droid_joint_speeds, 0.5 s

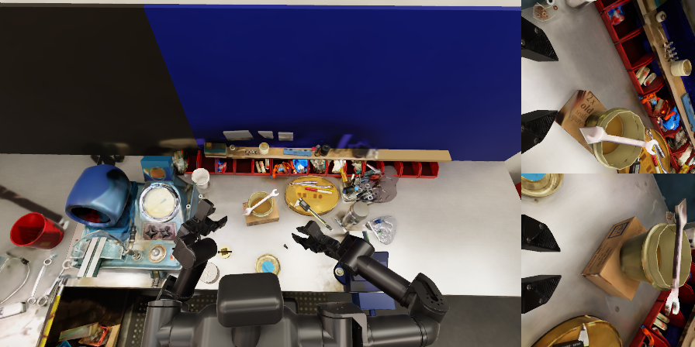R joints -25 -78 56 -123 -57 24 2, 384 -193 151, 44 51 -74, 75 -66 0, 28. L joints -8 15 -20 -136 -62 89 -81, 436 161 241, 55 -34 -76, -55 -83 -2, 59. Camera 61 -39 1402, 45 2 -89, 2 -100 -1

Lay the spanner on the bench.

[0.12, -0.15, 0.02, 0.12, 0.06, -0.52, 0.16, 0.73, -0.38, -0.15, -0.32, 0.48, -0.48, 0.00, -0.50, 0.44]
